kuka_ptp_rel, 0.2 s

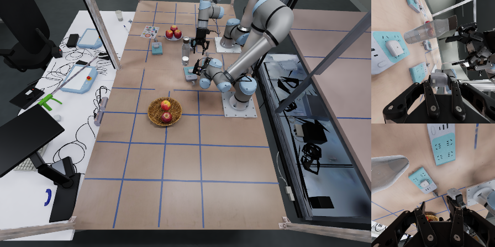R joints 116 -95 122 -131 -69 142, 325 44 208, 6 43 -90, -92 36 12, 68. L joints -70 -83 -144 -107 29 80, 261 79 164, -10 -97 -21, -22 -19 96, 46. Camera 445 1128 1024, -3 -49 -87, -100 -1 4

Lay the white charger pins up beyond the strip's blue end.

R: PTP_REL {A1 1.00, A2 3.93, A3 -5.42, A4 6.59, A5 -2.21, A6 5.04}
R: GRIP(67.8)
L: PTP_REL {A1 -1.91, A2 4.10, A3 -1.72, A4 9.50, A5 2.45, A6 -11.44}
L: GRIP(6.7)
